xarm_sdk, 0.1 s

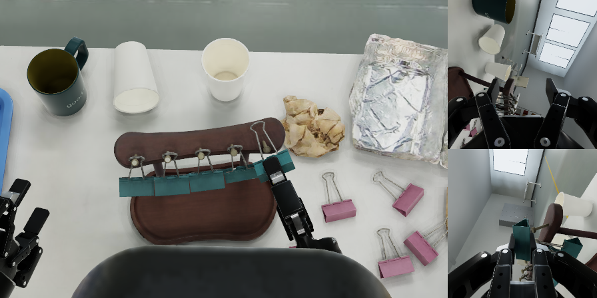R 366 -72 223, 92 38 0, 6 -15 -99, 21. L 321 249 213, 92 -31 -22, 28 16 95, 67. Camera 48 -13 1149, 35 1 -94, 2 -100 0
right.set_servo_cartesian([365.5, -71.9, 222.8, -89.9, -9.6, -67.5])
right.set_gripper_position(199)
left.set_servo_cartesian([320.5, 249.4, 213.0, 103.3, 13.4, 74.5])
left.set_gripper_position(648)

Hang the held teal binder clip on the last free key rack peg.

right.set_servo_cartesian([367.5, -73.2, 216.9, -90.4, -9.4, -66.9])
right.set_gripper_position(0)
left.set_servo_cartesian([320.2, 249.0, 212.8, 103.3, 13.5, 74.4])
left.set_gripper_position(649)
